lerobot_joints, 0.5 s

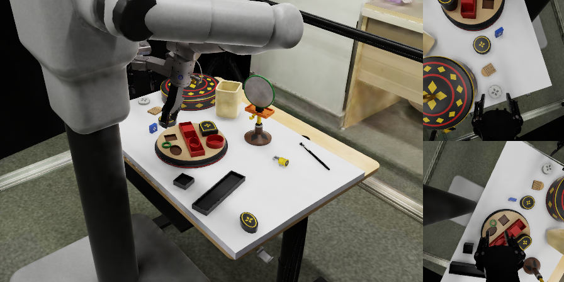R joints 79 22 -114 -109 35 45 32, 235 30 114, -10 24 -97, 90 44 1, 43. L joints -82 67 125 -82 -16 -15 -49, 330 354 59, -10 -32 -94, -96 29 1, 61. Camera -359 -932 783, 51 66 -55, 79 -61 0
{"right_j1.pos": 78.8, "right_j2.pos": 21.6, "right_j3.pos": -114.2, "right_j4.pos": -109.0, "right_j5.pos": 34.7, "right_j6.pos": 45.2, "right_j7.pos": 31.9, "right_grip.pos": 61, "left_j1.pos": -81.8, "left_j2.pos": 66.6, "left_j3.pos": 125.3, "left_j4.pos": -81.9, "left_j5.pos": -15.8, "left_j6.pos": -15.3, "left_j7.pos": -49.0, "left_grip.pos": 88}

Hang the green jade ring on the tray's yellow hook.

{"right_j1.pos": 77.1, "right_j2.pos": 17.6, "right_j3.pos": -116.4, "right_j4.pos": -106.0, "right_j5.pos": 33.2, "right_j6.pos": 45.7, "right_j7.pos": 31.7, "right_grip.pos": 62, "left_j1.pos": -81.8, "left_j2.pos": 66.6, "left_j3.pos": 125.3, "left_j4.pos": -81.9, "left_j5.pos": -15.8, "left_j6.pos": -15.3, "left_j7.pos": -49.0, "left_grip.pos": 88}
